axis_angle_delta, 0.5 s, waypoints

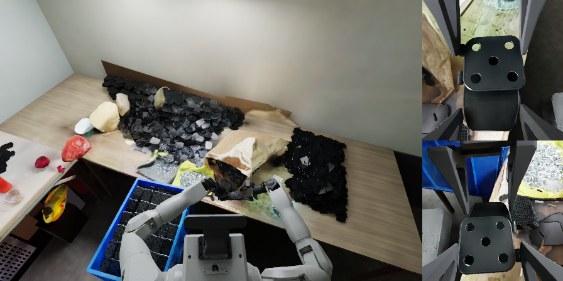R 538 -213 166, 3 81 -58, 100 -6 -3, 60. L 539 -145 148, 0 -71 -70, -100 3 -3, 55. Camera -64 31 1389, 65 -4 -76, -2 -100 3

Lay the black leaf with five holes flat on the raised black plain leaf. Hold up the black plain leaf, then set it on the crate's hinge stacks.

right position: 0.2 0.4 -1.1; rotation: -0.03 -0.90 -0.43 0.1; gripper: 3.6
left position: 0.0 0.0 0.0; rotation: 0.86 -0.24 0.45 0.1; gripper: 3.6
